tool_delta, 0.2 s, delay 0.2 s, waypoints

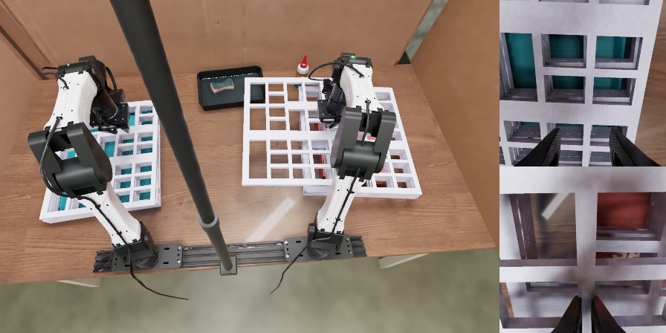R 250 736 541, 1 100 4, 100 -1 -1, 9. L -403 709 505, -3 100 8, 99 2 15, 35. Camera 873, -1 88 47, 100 1 0

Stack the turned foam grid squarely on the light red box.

R496546504500501490491 L494456527497498507499
